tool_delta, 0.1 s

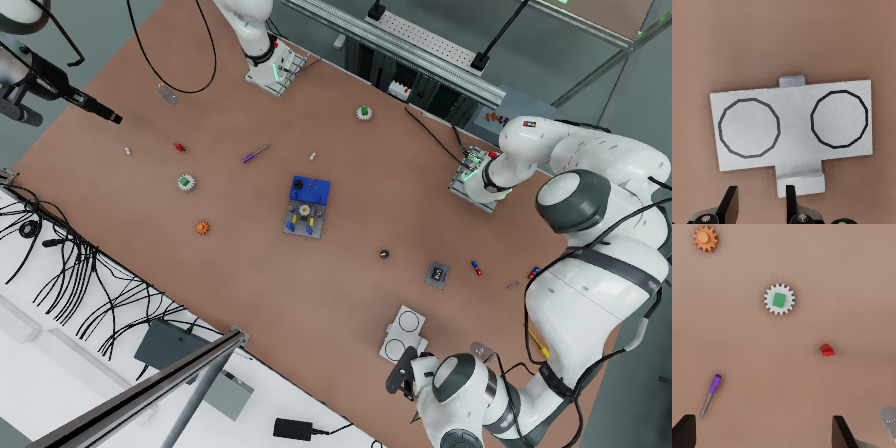R -599 572 405, 7 99 10, -88 1 48, 89. L 235 827 -277, 6 100 6, 56 -8 82, 35. Camera 971, 0 98 19, 100 1 0

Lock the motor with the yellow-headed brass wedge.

R500500500 L424506508498508510499
